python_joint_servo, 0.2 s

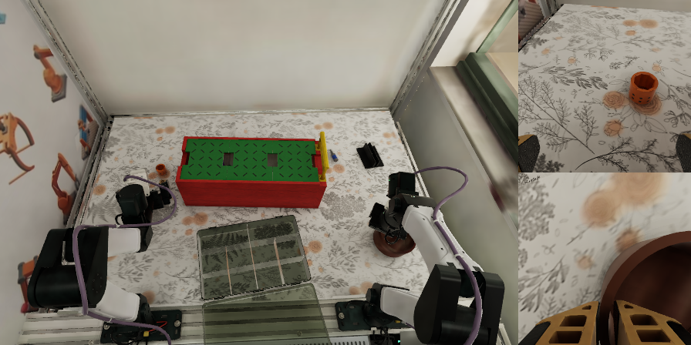R joints -12 71 41 -45 4 18, 227 -366 57, 23 -12 -97, -51 -86 -1, 9. L joints 1 90 23 41 -11 -2, 386 339 65, 88 19 -43, 20 -98 -2, 93. Camera -102 16 879, 54 -3 -84, -5 -100 1
right.servo_j([-0.211, 1.235, 0.709, -0.787, 0.062, 0.320])
right.gripper.move(0.009)
left.servo_j([0.012, 1.571, 0.402, 0.722, -0.185, -0.036])
left.gripper.move(0.093)

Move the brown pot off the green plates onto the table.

right.servo_j([-0.233, 1.213, 0.668, -0.719, 0.096, 0.279])
right.gripper.move(0.000)
